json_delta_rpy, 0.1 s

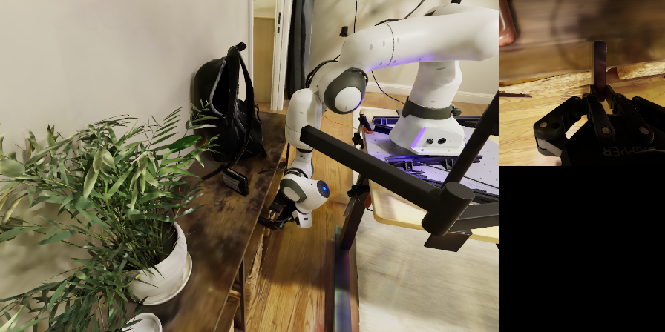R 415 99 -271, 48 -11 -87, -19 -98 2, 21. Camera 340 848 656, 20 -76 -62, -97 -26 0

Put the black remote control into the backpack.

{"arm": {"position": {"x": 3.8, "y": 1.3, "z": 3.7}, "rotation": {"roll": 0.2, "pitch": -0.6, "yaw": 0.0}, "grip": 0.00}}
